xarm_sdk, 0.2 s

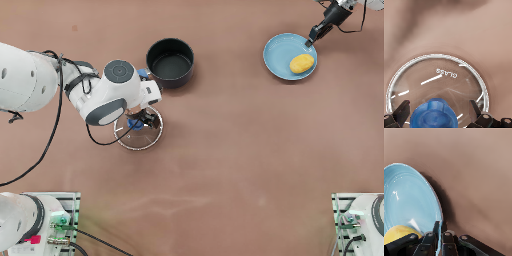R 630 -404 29, -29 41 -86, 49 -71 -51, 4. L 317 222 34, -1 2 -100, -41 -91 -1, 85. Camera -47 34 1049, 32 1 -95, 0 -100 -1
right.set_servo_cartesian([629.9, -404.3, 28.7, -149.6, 0.1, 34.7])
right.set_gripper_position(37)
left.set_servo_cartesian([317.0, 221.9, 34.3, -179.2, 0.8, -23.9])
left.set_gripper_position(843)

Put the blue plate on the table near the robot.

right.set_servo_cartesian([619.6, -393.1, 48.4, -149.6, 0.0, 35.0])
right.set_gripper_position(5)
left.set_servo_cartesian([315.1, 224.1, 44.9, -178.9, 0.5, -23.9])
left.set_gripper_position(847)
